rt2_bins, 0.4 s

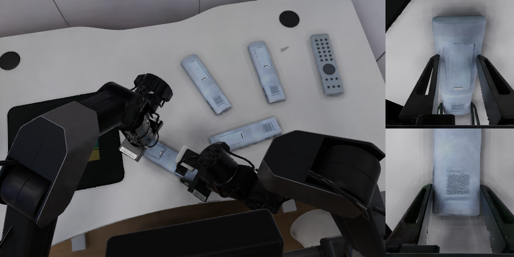R 254 -17 13, 40 51 -76, 78 -62 0, 49. L 330 77 28, 0 -3 -100, 77 -64 2, 38. Camera 102 -1 778, 32 -5 -95, -15 -99 0

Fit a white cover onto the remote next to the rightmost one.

0 128 128 128 128 128 128 158 125 126 138 128 128 128 150
